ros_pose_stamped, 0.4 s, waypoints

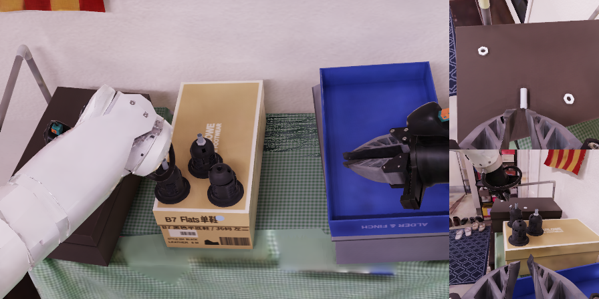R 552 -2 213, 17 93 -34, 98 -18 -1, 15. L 566 387 151, 30 50 -81, 93 -34 13, 16. Camera -2 3 957, 61 18 -78, 11 -98 -14
right_pose: {position: {x: 0.5519, y: -0.0019, z: 0.2133}, orientation: {x: -0.629, y: -0.522, z: -0.441, w: 0.371}}
right_gripper: {position: 0.0148}
left_pose: {position: {x: 0.5659, y: 0.3873, z: 0.1507}, orientation: {x: -0.767, y: -0.563, z: -0.283, w: 0.121}}
left_gripper: {position: 0.0161}

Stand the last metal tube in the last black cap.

right_pose: {position: {x: 0.5520, y: -0.0019, z: 0.2133}, orientation: {x: -0.629, y: -0.522, z: -0.441, w: 0.371}}
right_gripper: {position: 0.0151}
left_pose: {position: {x: 0.5762, y: 0.4043, z: 0.1158}, orientation: {x: -0.768, y: -0.563, z: -0.282, w: 0.119}}
left_gripper: {position: 0.0166}
